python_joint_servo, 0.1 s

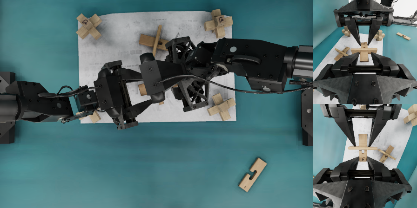R joints -14 12 21 17 38 -41, 65 -31 84, -11 36 -93, 96 27 -1, 27. L joints -1 14 49 -23 -39 11, 47 20 81, 24 -87 -42, -96 -27 0, 43. Camera -4 6 698, 2 0 -100, 1 -100 0
right.servo_j([-0.248, 0.214, 0.374, 0.302, 0.669, -0.714])
right.gripper.move(0.027)
left.servo_j([-0.013, 0.244, 0.855, -0.398, -0.687, 0.192])
left.gripper.move(0.043)

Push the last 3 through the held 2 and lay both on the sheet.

right.gripper.move(0.000)
left.servo_j([-0.006, 0.245, 0.840, -0.404, -0.685, 0.195])
